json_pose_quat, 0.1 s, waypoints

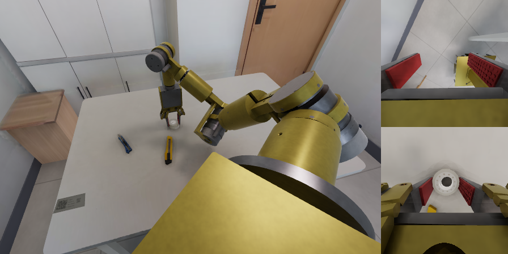R 483 -515 27, 0 0 -100, -61 -79 0, 47. L 411 425 67, 0 -2 -100, -1 -100 2, 83. Base. Head -54 46. Camera 36 -52 644, 42 -56 -71, -81 -59 0
{"right": {"position": [0.483, -0.515, 0.027], "rotation": [0.000, -0.946, 0.323, -0.001], "gripper": 0.047}, "left": {"position": [0.411, 0.425, 0.067], "rotation": [0.011, 1.000, -0.004, -0.001], "gripper": 0.083}, "base": [0.000, 0.000, 0.000], "head": [-0.938, 0.797]}

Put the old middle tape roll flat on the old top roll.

{"right": {"position": [0.479, -0.522, 0.035], "rotation": [0.001, -0.947, 0.321, -0.003], "gripper": 0.040}, "left": {"rotation": [0.011, 1.000, -0.004, 0.000]}, "head": [-0.933, 0.798]}
